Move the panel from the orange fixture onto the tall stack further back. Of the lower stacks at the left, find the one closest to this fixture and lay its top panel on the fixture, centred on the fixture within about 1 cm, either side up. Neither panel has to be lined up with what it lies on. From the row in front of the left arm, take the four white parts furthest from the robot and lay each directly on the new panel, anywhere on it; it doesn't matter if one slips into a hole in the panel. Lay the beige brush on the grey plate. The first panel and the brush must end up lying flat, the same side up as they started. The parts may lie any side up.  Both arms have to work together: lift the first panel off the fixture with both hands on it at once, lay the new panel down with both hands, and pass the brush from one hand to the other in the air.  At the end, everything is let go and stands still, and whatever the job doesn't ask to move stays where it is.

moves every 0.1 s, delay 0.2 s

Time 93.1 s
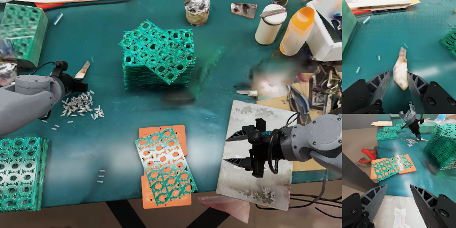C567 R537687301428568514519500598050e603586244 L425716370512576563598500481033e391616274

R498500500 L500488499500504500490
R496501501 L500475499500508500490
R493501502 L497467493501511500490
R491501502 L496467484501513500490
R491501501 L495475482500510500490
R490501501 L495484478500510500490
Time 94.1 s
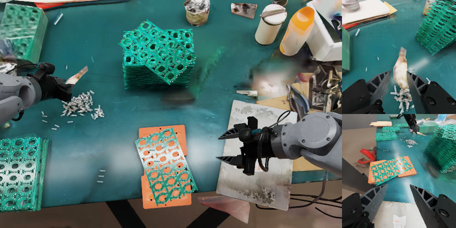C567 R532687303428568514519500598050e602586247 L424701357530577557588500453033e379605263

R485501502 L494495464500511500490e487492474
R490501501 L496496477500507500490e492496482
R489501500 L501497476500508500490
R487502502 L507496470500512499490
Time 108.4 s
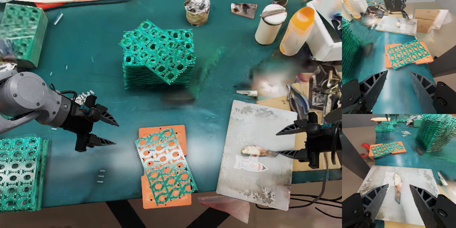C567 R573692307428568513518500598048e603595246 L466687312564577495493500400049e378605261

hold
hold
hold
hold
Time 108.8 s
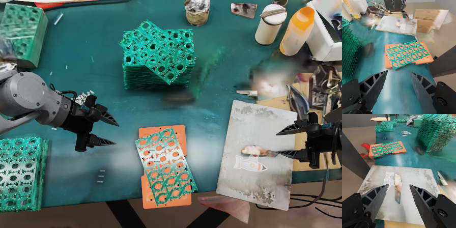C567 R573692307428568513518500598048e603595246 L466687312564577495493500400049e378605261

hold
hold
hold
hold
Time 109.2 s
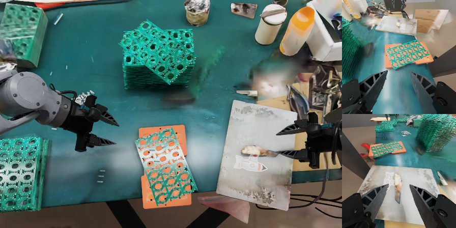C567 R573692307428568513518500598048e603595246 L466687312564577495493500400049e378605261

done
